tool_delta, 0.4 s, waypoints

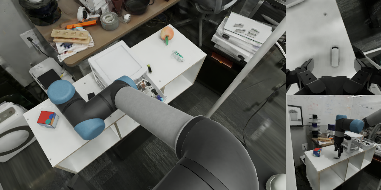R -240 793 272, 0 100 0, 30 0 -96, 85. Camera 844, 0 89 46, 100 0 0

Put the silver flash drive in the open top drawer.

R497501505500500501500
